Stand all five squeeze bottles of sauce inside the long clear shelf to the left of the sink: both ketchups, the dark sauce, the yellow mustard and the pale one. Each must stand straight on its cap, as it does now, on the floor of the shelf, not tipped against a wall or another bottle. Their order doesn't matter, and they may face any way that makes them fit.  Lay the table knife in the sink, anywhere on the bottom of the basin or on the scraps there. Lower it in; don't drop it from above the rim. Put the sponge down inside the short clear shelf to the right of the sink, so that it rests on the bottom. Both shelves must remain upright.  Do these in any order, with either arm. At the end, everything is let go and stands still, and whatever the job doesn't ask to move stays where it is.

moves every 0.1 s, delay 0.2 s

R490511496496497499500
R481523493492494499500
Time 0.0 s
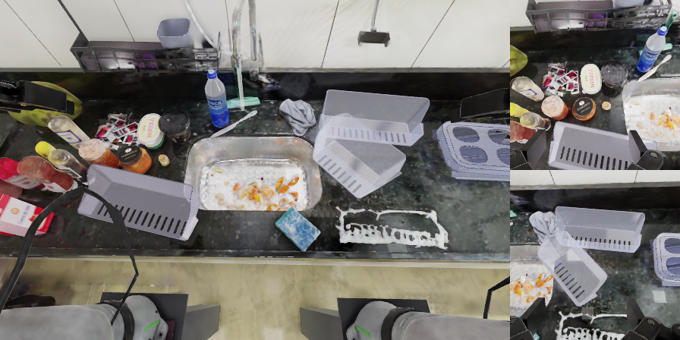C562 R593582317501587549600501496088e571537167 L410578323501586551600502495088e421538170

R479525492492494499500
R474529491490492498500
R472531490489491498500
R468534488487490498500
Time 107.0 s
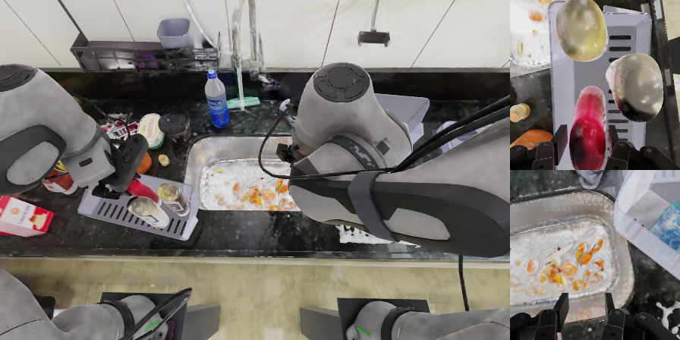C562 R528642328504598521598500480044e569508231 L416644315500600501476501403053e385518216

L500500498500500500522
L500500499500500500513
hold
hold
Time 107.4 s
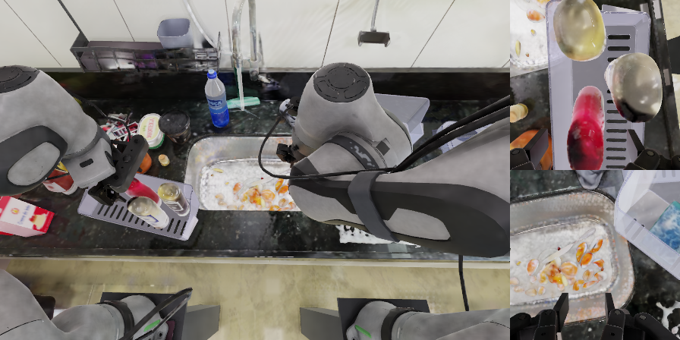C562 R528642328504598521598500480044e569508231 L416645315500600500476500403087e385518216

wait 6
L492485501500498500500
L485470503500496500500
L474467505500490500500
L467467507500484499500
L466475506499479499500
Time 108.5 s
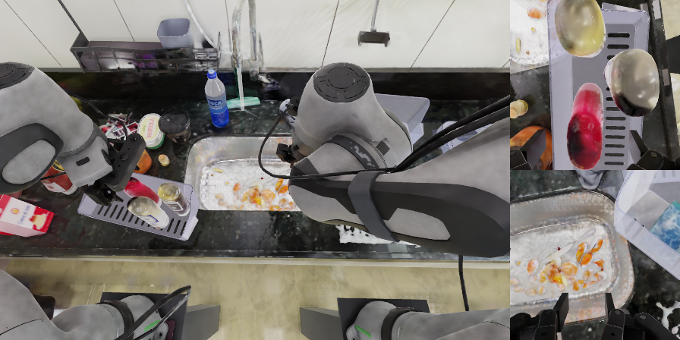C562 R528642328504598521598500480044e569508231 L414642315499600500479500402089e385519214

L469482504499476499500
L470487504498474499500
L470490504497473499500
L467492506497473499500
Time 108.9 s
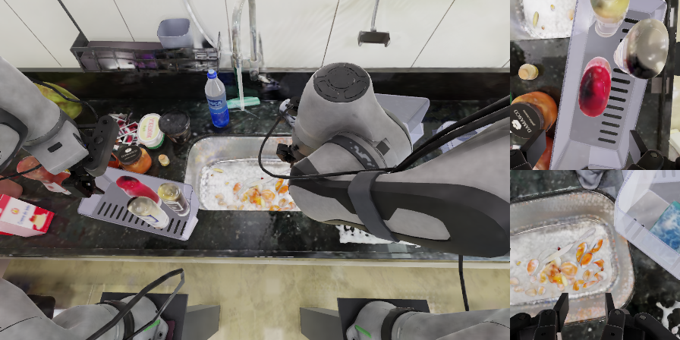C562 R528642328504598521598500480044e569508231 L403636317499600502499502400089e385521208

L463494507497472499500
L459497508497472499500
L457498509497472498500
L456499511497472498500
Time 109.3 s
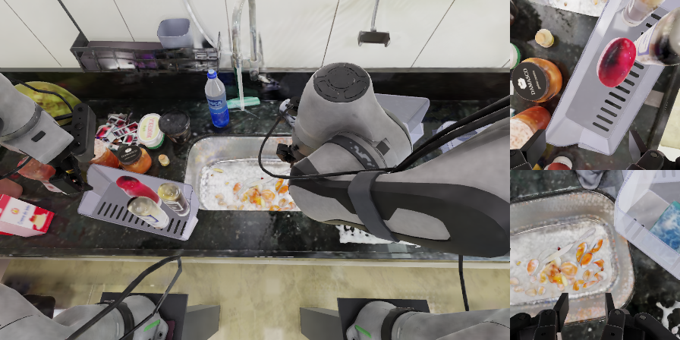C562 R528642328504598521598500480044e569508231 L393634319499600503526503404089e387520207

L455499513498472499500
L455499515498472499500
L454499515498472500500
L454499516498472500500
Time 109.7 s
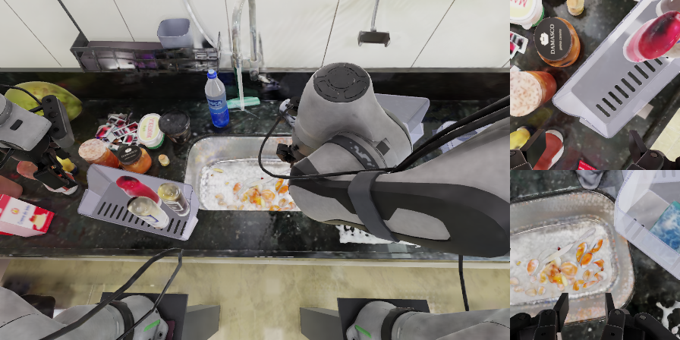C562 R528642328504598521598500480044e569508231 L380634320500600501552501415089e390517211

L453499516499472500500
L453499516499472500500
L454499516499473500500
L466499514499481500500
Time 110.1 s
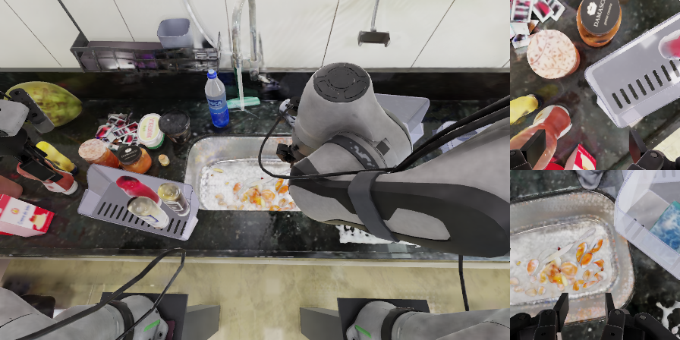C562 R528642328504598521598500480044e569508231 L367634323500600501574500433089e393514218

L470498514499483500500
L475498515499484500500
L477498515499485500500
L479497514499487500500
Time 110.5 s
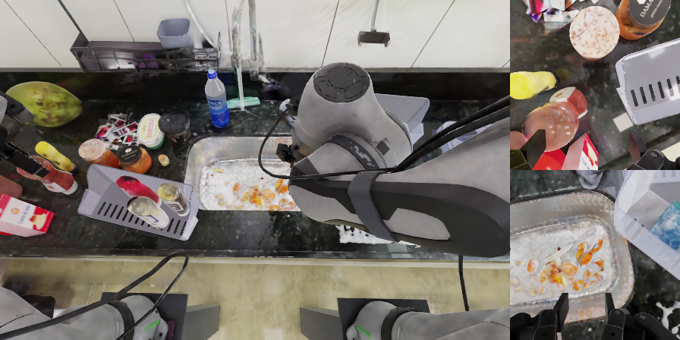C562 R528642328504598521598500480044e569508231 L356634324500600500586500450089e395512225

L482497513499489501500
L485497513500491501500
L487497512500492500500
L489497511500493500500
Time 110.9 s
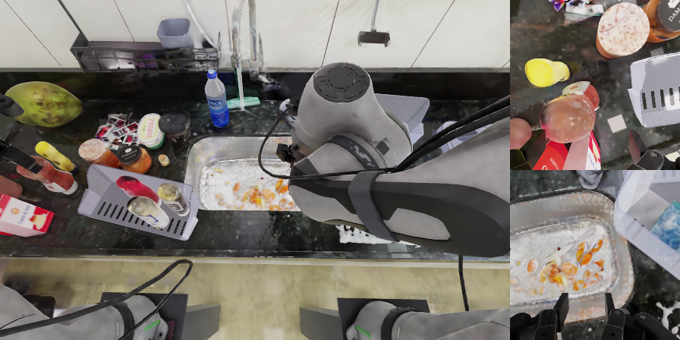C562 R528642328504598521598500480044e569508231 L350635326500600500592500460089e397512231

L489496511500493500500
L489496512500493500500
L492496512501494500500
L494496511501496500500
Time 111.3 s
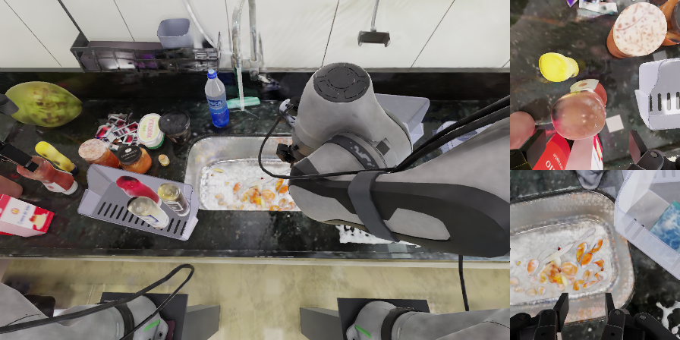C562 R528642328504598521598500480044e569508231 L347635326500600499595500467089e399511235

L497496510
L499496510
L500496510
L501496510
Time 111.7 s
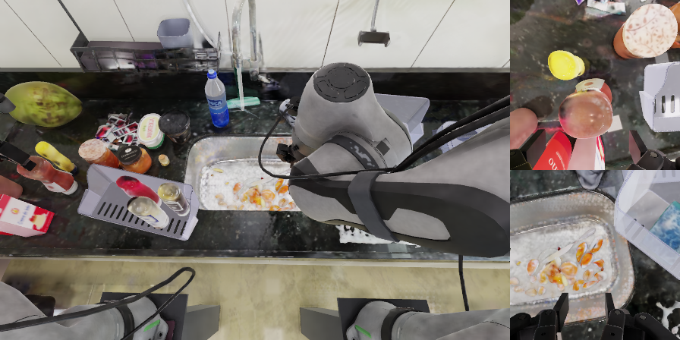C562 R528642328504598521598500480044e569508231 L345635327499600499596501470089e400511237

L500497508
L500498505
hold
hold
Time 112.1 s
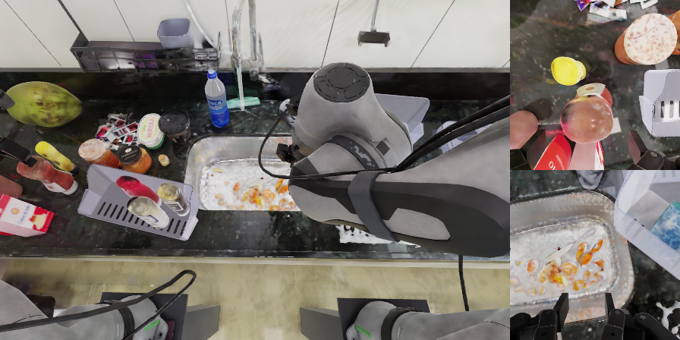C562 R528642328504598521598500480044e569508231 L345634329500600500596500472089e401511239

hold
hold
hold
hold
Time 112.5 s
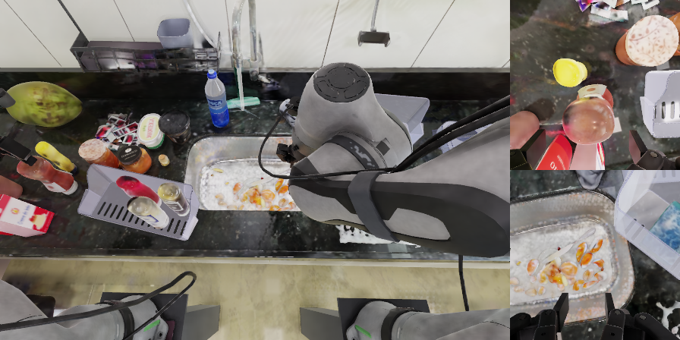C562 R528642328504598521598500480044e569508231 L345634329499600500596501472089e401511240

hold
hold
L501510499500501499500
L501518499500502499500
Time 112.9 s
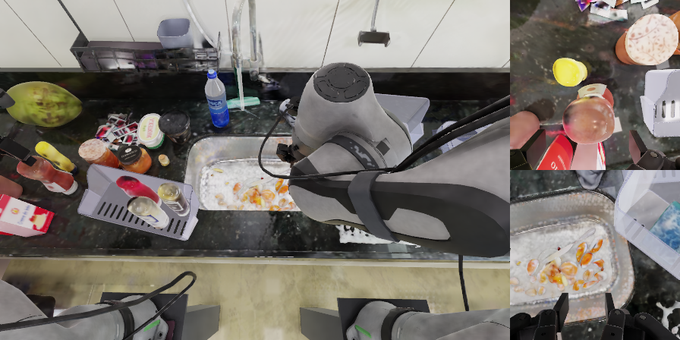C562 R528642328504598521598500480044e569508231 L345634329499600500596501471089e401511240

L500524499
L499522498499502502500
L498521497498502503500
L498519497498501503500
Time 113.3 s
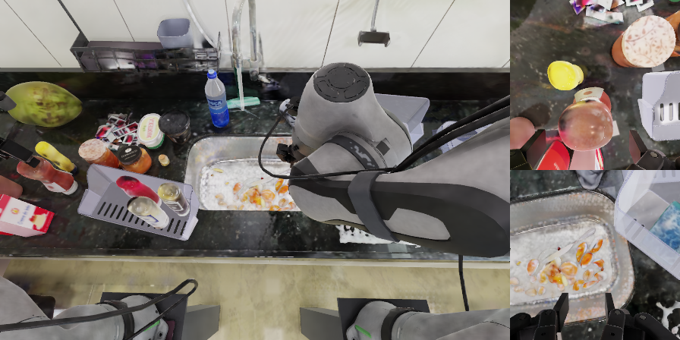C562 R528642328504598521598500480044e569508231 L345637330503600501595498470089e403511243

L497518497
L497518496
L497517496
L498517496
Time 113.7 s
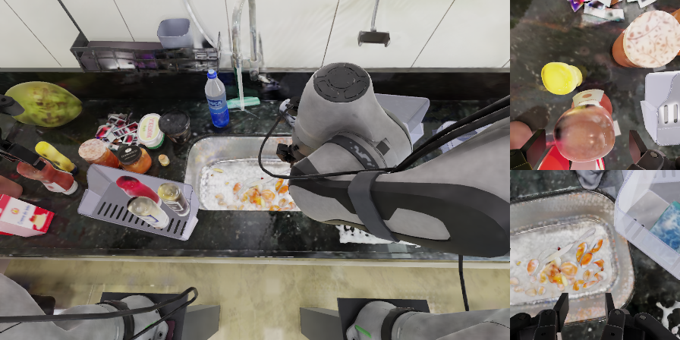C562 R528642328504598521598500480044e569508231 L345641330502600501595498469089e408511251

L499517496
L498515495
L498512494
L498509494
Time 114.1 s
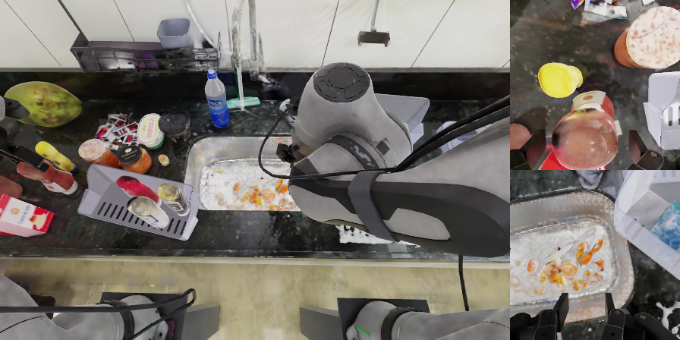C562 R528642328504598521598500480044e569508231 L345643330501600501595499469089e412512256

L499507495
L500506496
L501506497
L501505497
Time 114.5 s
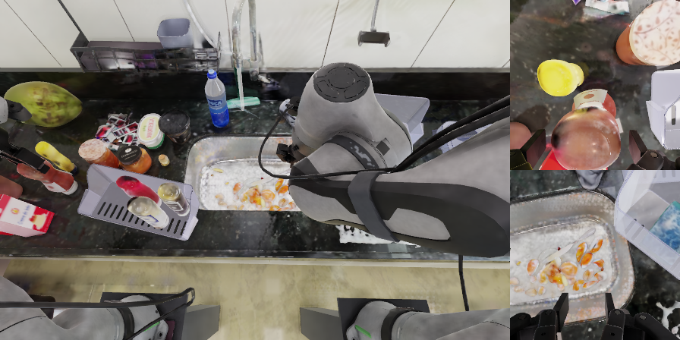C562 R528642328504598521598500480044e569508231 L345645330500600500595500469089e413513258

L501504498
L501502499
hold
hold
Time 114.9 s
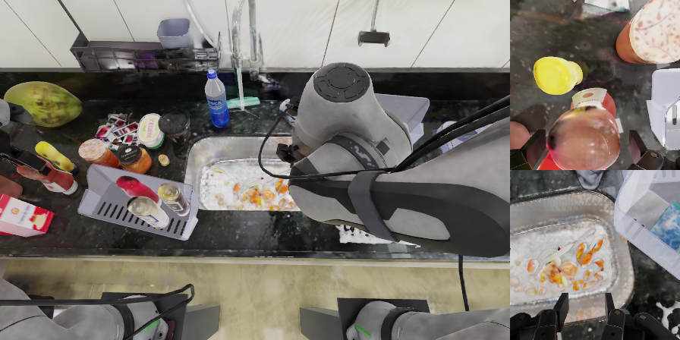C562 R528642328504598521598500480044e569508231 L345646329500600500595500469089e413513259

hold
hold
L500500500500500500460
L500500500500500500460
L500500500500500500460
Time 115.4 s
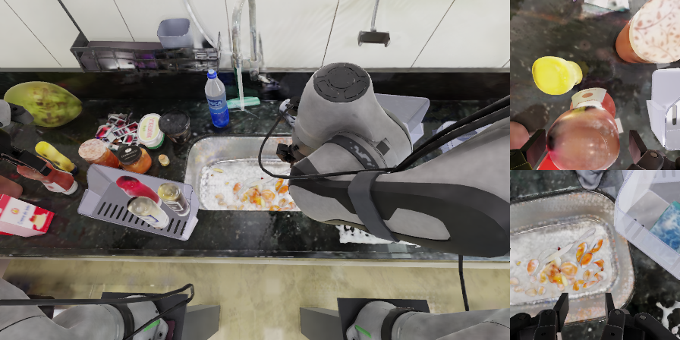C562 R528642328504598521598500480044e569508231 L345646329500600500595500469088e413513259

L500500500500500500460
L500500500500500500460
L500500500500500500460
L500500500500500500460
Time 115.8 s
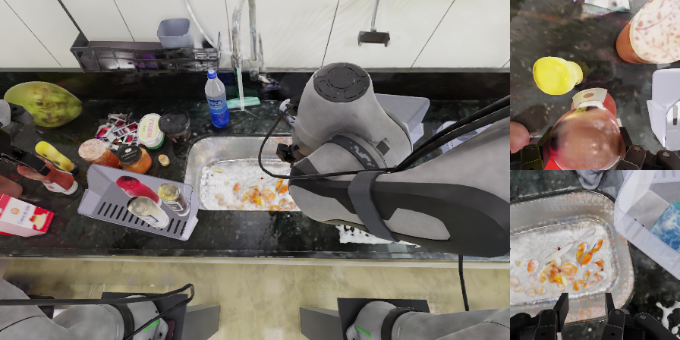C562 R528642328504598521598500480044e569508231 L345646329500600500595500469069e413513259

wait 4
L501482500
L501464500
L507442498
L516426499503498495490
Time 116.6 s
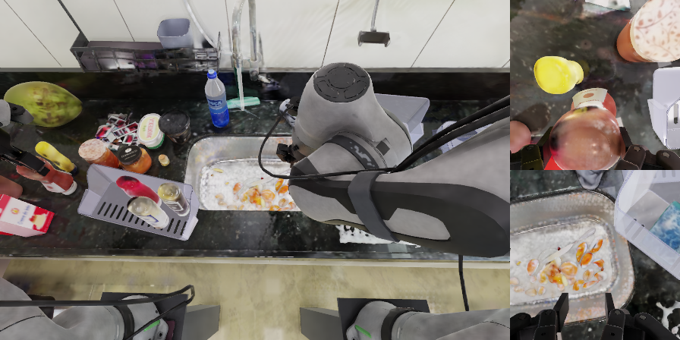C562 R528642328504598521598500480044e569508231 L344645329498600498595502468069e412512256

L528418495506497494490
L535416489506496495490
L540433483505496497490
L542452480503497499490
